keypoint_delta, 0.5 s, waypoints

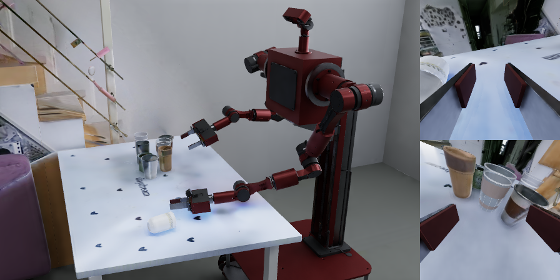R -121 811 2197, -87 37 -32, -44 -29 85, 92. L -149 866 1613, -99 11 -9, -7 12 99, 38. Camera 908, 0 34 94, 100 0 0

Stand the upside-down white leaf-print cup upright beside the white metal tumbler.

R500499498500499500499500500 L518453476536603548481486510
